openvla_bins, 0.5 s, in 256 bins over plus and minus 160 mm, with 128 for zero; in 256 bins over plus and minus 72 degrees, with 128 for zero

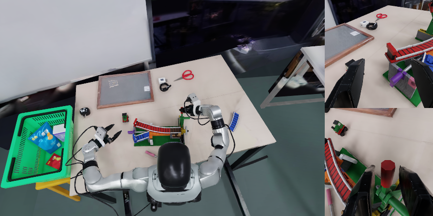R 116 7 1083, -67 -3 74, 71 -30 63, 29. L -244 111 1011, 65 -56 52, 75 55 -35, 53. Camera 1095, -2 -51 -86

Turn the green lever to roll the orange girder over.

124 128 131 128 128 128 95 128 128 128 128 128 128 165
